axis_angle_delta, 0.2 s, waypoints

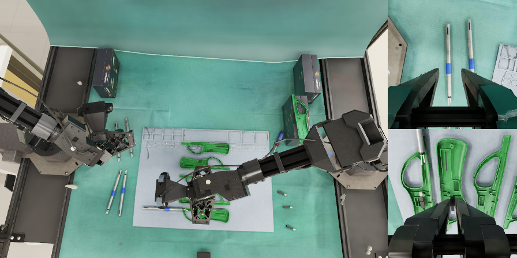R -147 10 42, 0 -1 -100, 100 0 0, 5. L 15 290 66, 47 9 -88, 21 -98 1, 28. Camera -236 27 890, 33 2 -94, 5 -100 0

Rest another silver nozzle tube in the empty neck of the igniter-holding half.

right position: 0.0 0.0 0.3; rotation: 0.91 0.18 -0.37 0.4; gripper: 0.0
left position: 0.4 0.6 -0.4; rotation: 0.69 -0.69 0.22 1.6; gripper: 2.8
